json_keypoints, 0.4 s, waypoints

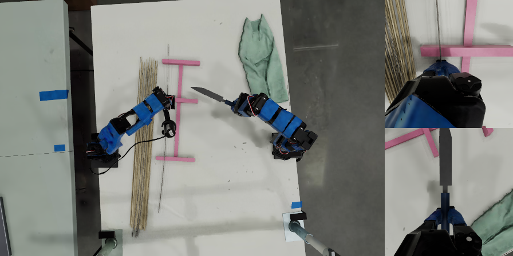R 146 -135 111, 13 17 -98, 90 -44 4, 15. L 159 95 24, 1 -2 -100, -6 -100 2, 2. Camera 27 24 809, 6 -1 -100, -2 -100 1
{"right": {"points": [130.7, -156.1, 227.9, 130.4, -127.5, 110.1, 161.5, -142.7, 111.4]}, "left": {"points": [157.6, 98.3, 144.4, 158.2, 84.3, 24.7, 159.5, 106.6, 24.2]}}

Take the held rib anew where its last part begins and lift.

{"right": {"points": [130.6, -156.0, 227.7, 136.9, -130.5, 110.2, 154.9, -139.3, 111.0]}, "left": {"points": [122.3, 96.8, 169.5, 124.6, 80.7, 50.2, 126.3, 100.6, 49.2]}}
